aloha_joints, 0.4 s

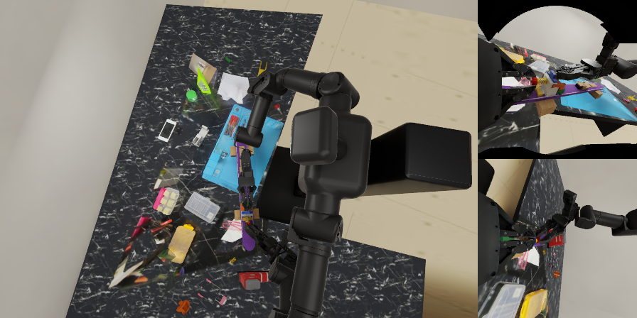R joints 131 -154 -81 -96 -37 -8 21, 204 220 127, -26 93 -26, 96 27 0, 8. L joints 26 98 -62 -123 -14 4 57, 178 303 94, 77 -45 -45, -57 -18 -80, 24. Camera 245 211 1259, 4 -19 -98, -98 -21 0
[0.449, 1.713, -1.091, -2.149, -0.248, 0.061, 1.004, 0.22, 2.283, -2.684, -1.406, -1.671, -0.653, -0.144, 0.375, 0.07]

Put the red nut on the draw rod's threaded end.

[0.465, 1.579, -1.106, -2.093, -0.384, 0.231, 1.127, 0.12, 2.283, -2.684, -1.406, -1.671, -0.653, -0.144, 0.375, 0.00]
